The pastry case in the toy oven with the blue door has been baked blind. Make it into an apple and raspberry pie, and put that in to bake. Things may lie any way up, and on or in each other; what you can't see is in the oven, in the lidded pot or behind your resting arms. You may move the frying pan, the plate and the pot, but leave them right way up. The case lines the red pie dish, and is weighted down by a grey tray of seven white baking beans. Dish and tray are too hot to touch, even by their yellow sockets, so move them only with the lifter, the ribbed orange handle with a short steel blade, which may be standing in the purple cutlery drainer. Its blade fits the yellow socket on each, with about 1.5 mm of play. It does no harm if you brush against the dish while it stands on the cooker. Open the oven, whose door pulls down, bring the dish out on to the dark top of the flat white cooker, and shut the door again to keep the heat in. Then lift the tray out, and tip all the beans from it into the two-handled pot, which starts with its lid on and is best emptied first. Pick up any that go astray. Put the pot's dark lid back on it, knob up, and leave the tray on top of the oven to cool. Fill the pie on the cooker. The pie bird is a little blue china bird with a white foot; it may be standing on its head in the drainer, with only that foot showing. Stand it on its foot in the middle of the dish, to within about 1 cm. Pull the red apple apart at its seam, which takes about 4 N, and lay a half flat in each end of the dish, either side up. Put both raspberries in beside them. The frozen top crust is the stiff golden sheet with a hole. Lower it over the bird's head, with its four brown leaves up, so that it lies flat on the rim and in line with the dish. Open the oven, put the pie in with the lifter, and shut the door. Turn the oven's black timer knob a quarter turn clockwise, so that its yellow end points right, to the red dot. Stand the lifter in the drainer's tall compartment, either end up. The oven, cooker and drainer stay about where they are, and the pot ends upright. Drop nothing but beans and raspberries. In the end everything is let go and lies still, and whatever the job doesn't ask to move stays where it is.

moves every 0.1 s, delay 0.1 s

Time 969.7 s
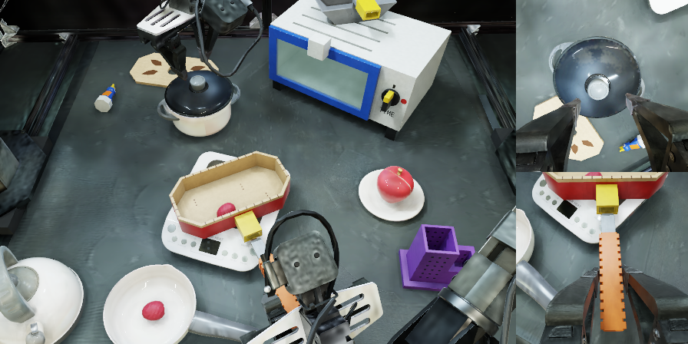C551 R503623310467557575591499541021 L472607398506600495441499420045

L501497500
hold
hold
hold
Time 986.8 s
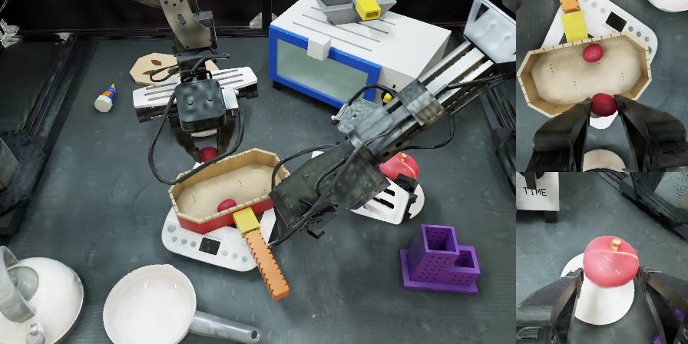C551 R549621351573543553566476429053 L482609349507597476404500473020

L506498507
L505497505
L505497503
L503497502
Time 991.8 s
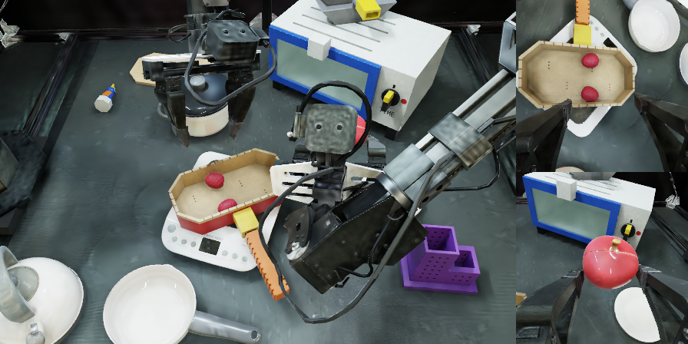C551 R527601353526519595596485476053 L482602352503582443416471453063

R464487498510477502490 L511475513481485503500
R463488499510477503490 L515473514481485502500
R463488498510478503490 L518471515481485501500
R474492497506485502490 L513480510487490500500
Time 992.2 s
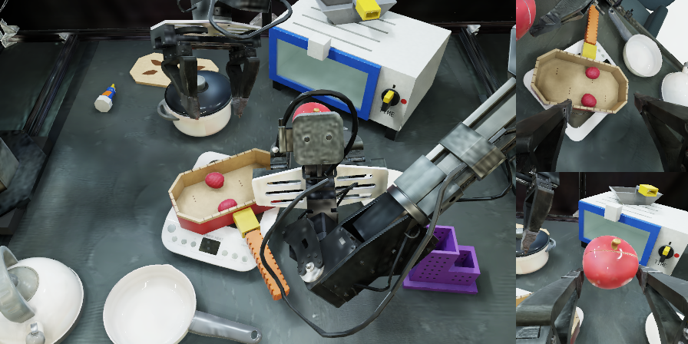C551 R515596354501508600599489500053 L486594356512568428426457448063

R477491497505487502490 L514482510489491500500
R478491497505487502490 L515482509490492500500
R477489497505487502490 L516481511490492499500
R480490497504489502490 L513484510491493499500
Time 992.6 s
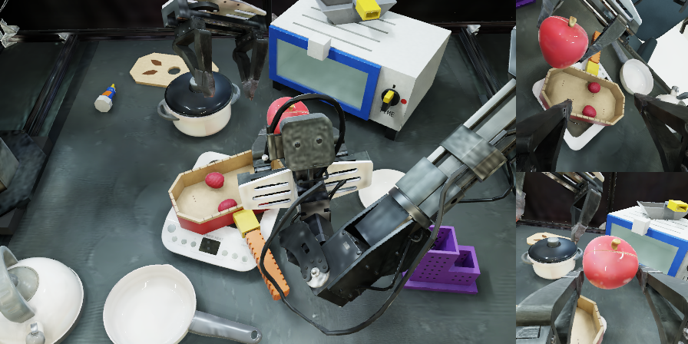C551 R507594353486502599599491514053 L491589359519558421432449447063

R487492497503493502490 L509489507494495499500
R485488498503492502490 L513487508493495498500
R480484498504489503490 L519483510492493498500
R484485498503492503490 L515486508493494499500
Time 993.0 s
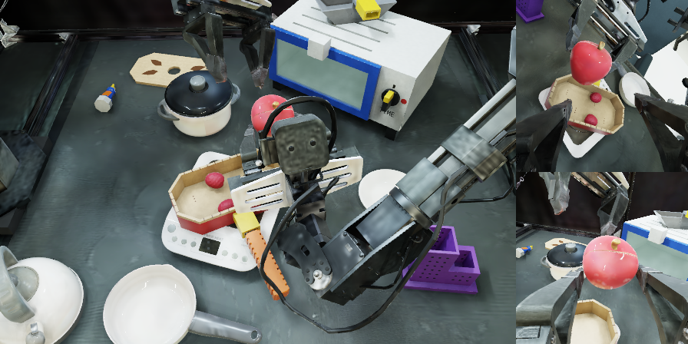C551 R502592353476498597597492523053 L495585362524551417435445447063

R491489500501496502490 L507491506496497499500
R496493501 L503494503
R497494500 L502494503
R497494500 L501494503
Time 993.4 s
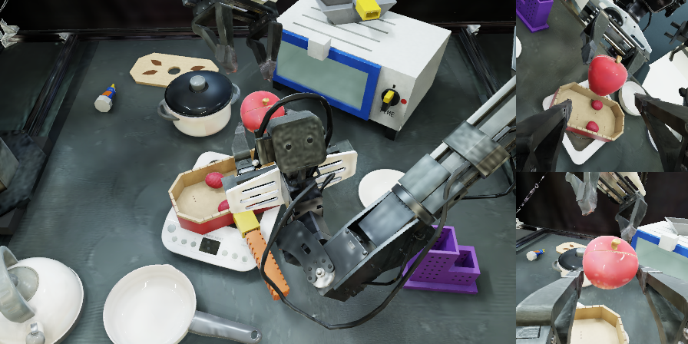C551 R499590352472497596596492528053 L497584363526548416436443448063

R497494501 L501495503
R497495501 L501496502
R498497501 L501497501
R499498499 L500498500
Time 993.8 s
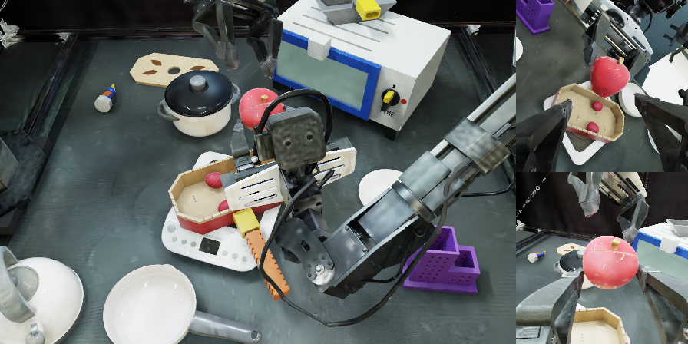C551 R499589352472496596596493528053 L498583363527547416436443448063

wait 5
L500500491502500501500
L501503481502500502500
L501507474502501502500
L501510469502502502500
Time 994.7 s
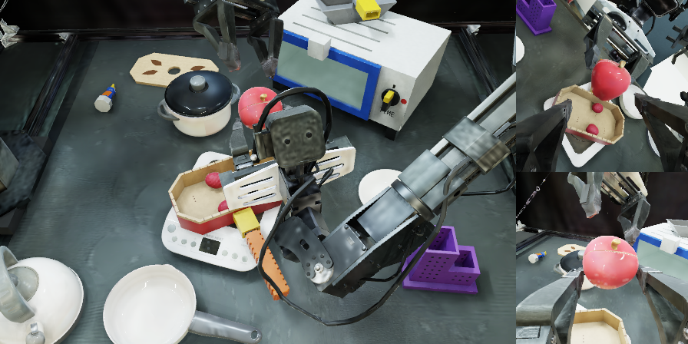C551 R498588352472496596596493528053 L498583361528548417437444446063

L501511473
L501512478
L501509486
L499506492
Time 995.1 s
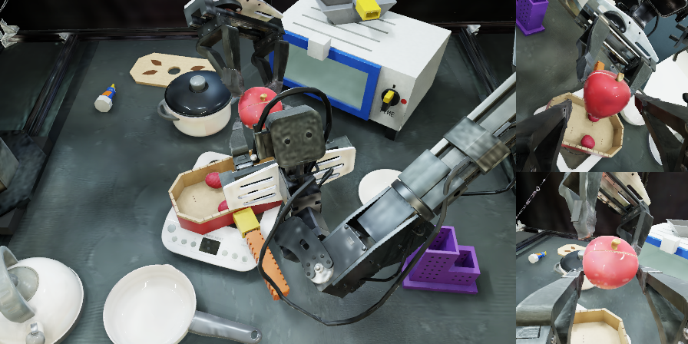C551 R498588352472496596596493528053 L499586353527550418438444446063

L499503496
L498503496
L498503496
L498502496
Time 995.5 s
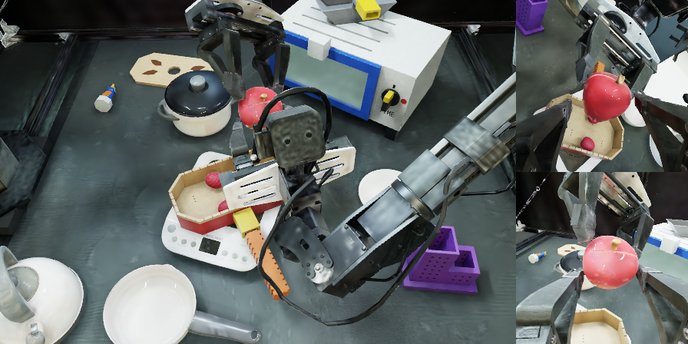C551 R498588352472496596596493528053 L500586353527550418438444446063

L499501497
L499501497500501500477
L500500499500501500477
L500500501500500500486
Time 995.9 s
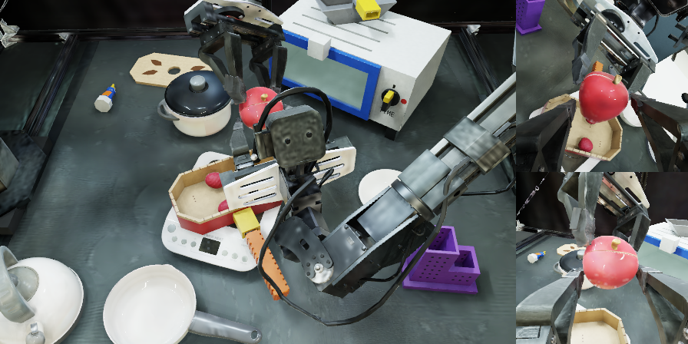C551 R499589353472496596596493528053 L499586352526550417438443446052

L500501501500500500491
L501502501500500501491
L500502501500500501491
hold
L501502500
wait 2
R500500501500499500514
R500500501500499500512
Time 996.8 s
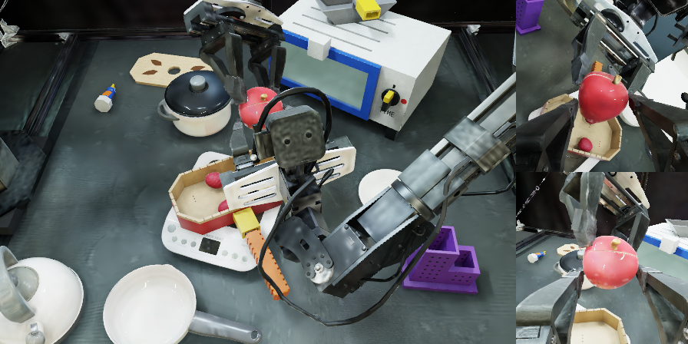C551 R499589352472496596596493528053 L499586352525550417438443447050

R500499500501500500509
R502502500
R502502500 L500498500
R501503501 L500498500
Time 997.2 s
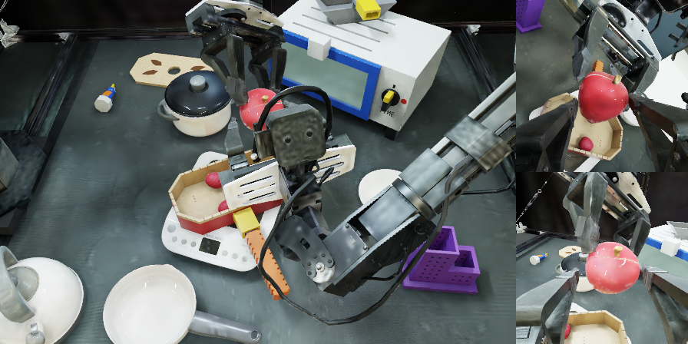C551 R498588352471495596596493529062 L499587352525550417438443446050

R501503501
R500503500
R500502500
hold
R500502500
R501502495502500500500
R502502491503500501500
R502502491503500501500
